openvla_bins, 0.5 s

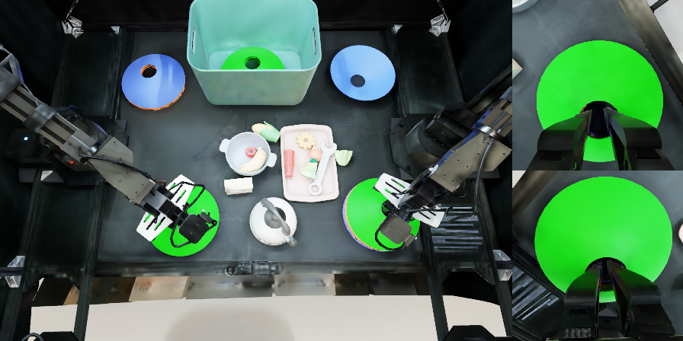R 328 100 759, -8 40 91, -79 -58 18, 5. L -187 111 754, 10 37 92, -57 79 -25, 12. Camera 814, 1 -31 -95

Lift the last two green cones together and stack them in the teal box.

128 127 124 125 127 129 183 128 127 124 127 131 128 182
